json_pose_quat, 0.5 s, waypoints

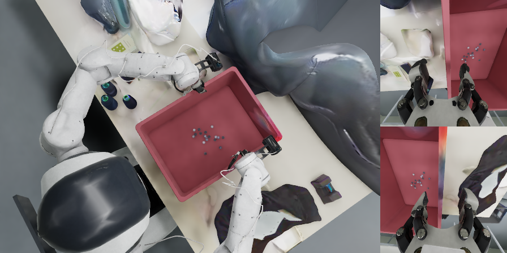R 514 -133 270, 25 7 -97, 10 -99 -5, 76. L 497 247 272, 27 -2 -96, -4 -100 1, 74. Camera 289 -59 1477, 7 14 -99, 86 -51 -1
{"right": {"position": [0.514, -0.133, 0.270], "rotation": [0.029, -0.990, -0.046, -0.128], "gripper": 0.076}, "left": {"position": [0.497, 0.247, 0.272], "rotation": [0.006, 0.990, -0.021, 0.138], "gripper": 0.074}}

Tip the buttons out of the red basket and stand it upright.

{"right": {"position": [0.520, -0.119, 0.267], "rotation": [0.006, -0.994, -0.039, -0.102], "gripper": 0.070}, "left": {"position": [0.512, 0.235, 0.270], "rotation": [0.004, 0.994, -0.010, 0.106], "gripper": 0.070}}
